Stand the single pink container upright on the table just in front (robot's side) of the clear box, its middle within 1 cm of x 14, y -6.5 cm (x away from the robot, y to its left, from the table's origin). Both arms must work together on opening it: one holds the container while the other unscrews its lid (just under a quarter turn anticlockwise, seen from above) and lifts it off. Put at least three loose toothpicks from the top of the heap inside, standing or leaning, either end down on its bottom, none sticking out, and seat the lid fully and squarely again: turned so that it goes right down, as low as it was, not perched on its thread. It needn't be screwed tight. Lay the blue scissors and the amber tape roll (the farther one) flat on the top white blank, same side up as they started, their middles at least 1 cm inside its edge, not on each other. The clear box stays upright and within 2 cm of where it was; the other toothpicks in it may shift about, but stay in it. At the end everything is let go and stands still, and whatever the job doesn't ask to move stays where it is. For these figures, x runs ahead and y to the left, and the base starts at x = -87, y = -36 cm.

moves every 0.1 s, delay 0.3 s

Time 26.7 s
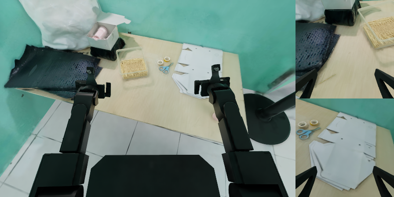C560 R572628353507552585599483503099e581606235 L438631350490554584599515502099e434606232

B521497506
B521498507
B520498507
B520498507
B520498507
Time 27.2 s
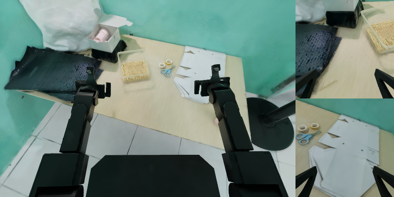C560 R572629350507552585599483502099e580607232 L438633348491554584599515501099e433607230

B520497506
B521497506
B521497506
B521497506
B521498507
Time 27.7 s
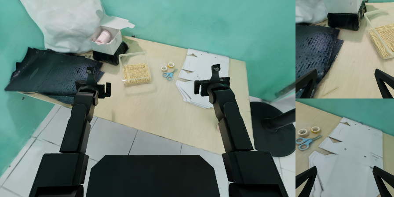C561 R573630350508552585599483501099e581607232 L439633349491554584599515501099e434608231

B520498507
B520498507
B520498507
B520497506
B521497506
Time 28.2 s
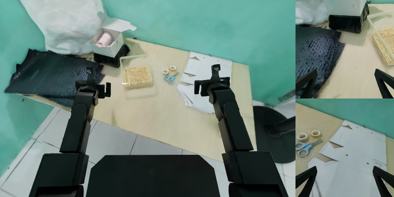C560 R572630349507552585599483502099e580608231 L438633347490554584599515501099e433608230

B521497506
B521498506
B521498507
B521498507
B520497507
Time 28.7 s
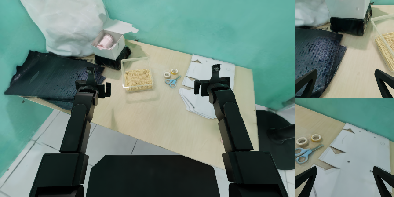C560 R575627351507552585599483502099e584605233 L441630349490554584599515502099e436605231

B520497507
B520497506
B520498506
B521498506
B521498506
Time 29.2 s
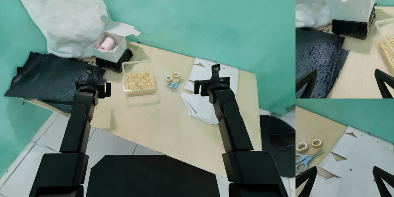C560 R572627350508552585599483501099e580605232 L438631349491554584599515501099e432605231

B521497507
B521497507
B521497507
B520497507
B520498506
